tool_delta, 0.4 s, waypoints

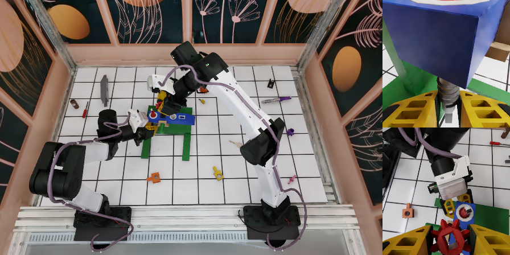R -95 676 466, -70 70 -12, -14 2 99, 32. L -137 839 484, 86 27 44, 46 -1 -89, 15. Camera 967, 1 87 49, 100 -1 0

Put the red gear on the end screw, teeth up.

R504527531492500502468 L500502500501500500485
